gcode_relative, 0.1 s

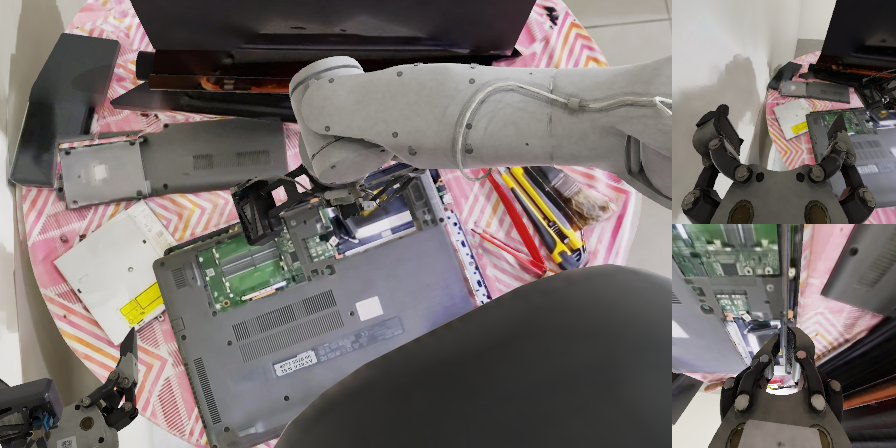R 419 -80 29, -3 3 -100, 100 -8 -3, 8. L 351 241 201, 95 -14 -28, -15 -99 -1, 121. Camera 183 31 1008, 20 -9 -97, -42 -91 0

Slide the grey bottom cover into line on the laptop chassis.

T1 G91 G1 X1.0 Y-2.0 Z-0.2 A0.0 B0.0 C0.4 S0.0
